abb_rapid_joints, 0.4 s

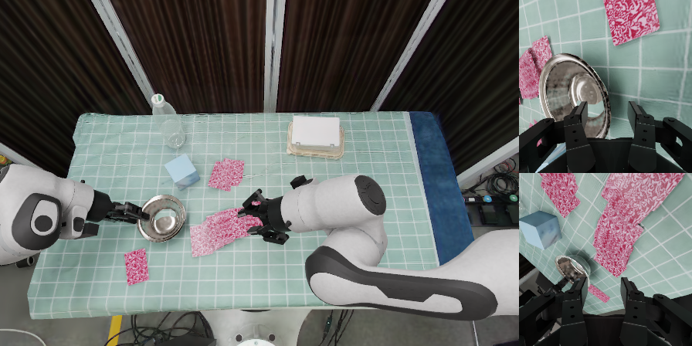R joints -61 52 77 -148 -42 164 42, 400 60 156, -1 64 -77, -66 -58 -48, 39. L joints -76 -49 115 -142 28 142 144, 401 373 48, 6 -53 -85, -9 84 -53, 47. Camera 214 13 892, 39 5 -92, 12 -99 0
T_ROB_R: MoveAbsJ [-61.5,52.1,77.3,-147.9,-42.1,164.1,42.3], vmax, fine, tool0;
T_ROB_R: g_MoveTo 39.2;
T_ROB_L: MoveAbsJ [-76.1,-48.6,115.4,-141.7,28.4,141.9,143.6], vmax, fine, tool0;
T_ROB_L: g_MoveTo 46.6;

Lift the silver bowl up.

T_ROB_R: MoveAbsJ [-63.7,53.5,78.7,-147.8,-43.2,161.0,38.5], vmax, fine, tool0;
T_ROB_R: g_MoveTo 39.1;
T_ROB_L: MoveAbsJ [-77.9,-48.7,117.0,-141.8,28.9,143.5,143.0], vmax, fine, tool0;
